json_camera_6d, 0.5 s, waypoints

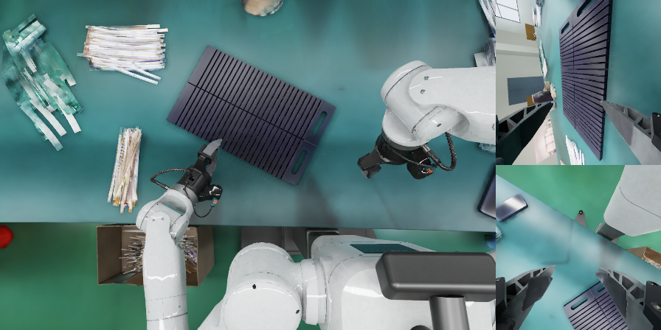R 304 -5 655, 21 37 91, -88 48 1, 71. L -88 -39 825, 43 -68 59, -20 57 80, 79. Camera 912, -6 -11 -99
{"right": {"position": [0.304, -0.005, 0.655], "rotation": [0.430, 0.797, -0.425, -0.879, 0.478, 0.005], "gripper": 0.071}, "left": {"position": [-0.088, -0.039, 0.825], "rotation": [0.879, 0.464, -0.105, -0.203, 0.565, 0.800], "gripper": 0.079}}

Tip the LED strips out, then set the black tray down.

{"done": true}
